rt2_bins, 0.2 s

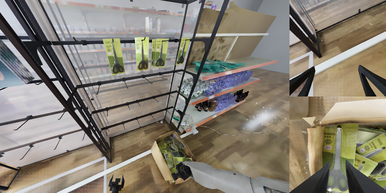R 309 -290 249, 12 3 -99, 96 24 13, 33. L 397 294 147, 93 -2 -37, -14 -95 -28, 89. Base. Head -9 35. Camera 158 51 1257, 80 -13 -58, -17 -99 -1

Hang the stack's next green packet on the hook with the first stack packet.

0 129 128 123 130 128 128 159 128 128 128 128 128 128 2 128 128 128 128 128
